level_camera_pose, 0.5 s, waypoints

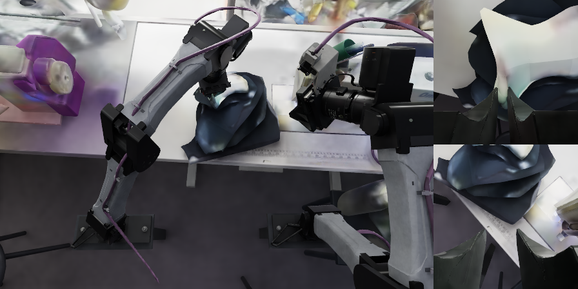R 184 535 274, -55 65 53, 70 1 72, 35. L -13 669 390, -11 94 33, 97 3 24, 10. Camera 818, 0 94 33, 100 0 0
R546634318445565553570501572035 L497667348489594533597503524010

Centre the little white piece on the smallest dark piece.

L497671346490595528597502525000
